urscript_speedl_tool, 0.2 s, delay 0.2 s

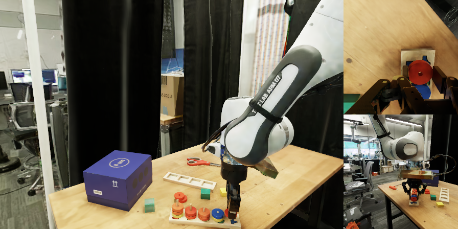R 169 441 556, 0 100 -1, -17 -1 -99, 35. Camera 483, -1 24 97, 100 3 0

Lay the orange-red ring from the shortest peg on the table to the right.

speedl(in_tool([-0.001, 0.001, 0.003, 0.00, 0.00, 0.00]), a=5)
rq_move(255)
